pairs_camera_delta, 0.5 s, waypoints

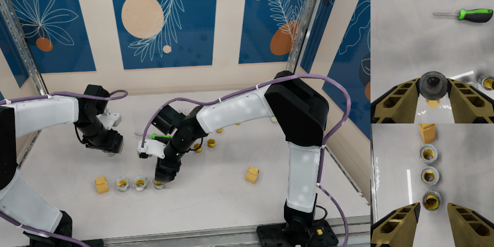R -80 148 774, -47 66 59, 1 -67 75, 48. L -245 82 807, 8 49 87, 97 14 -17, 47. Camera 676, 0 -77 -64

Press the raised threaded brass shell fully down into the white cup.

R: position x=+1 y=+11 z=+7 rotation rx=-1.1 ry=+0.8 rz=-0.9 grip=+1 | L: position x=+0 y=+0 z=+0 grip=-4
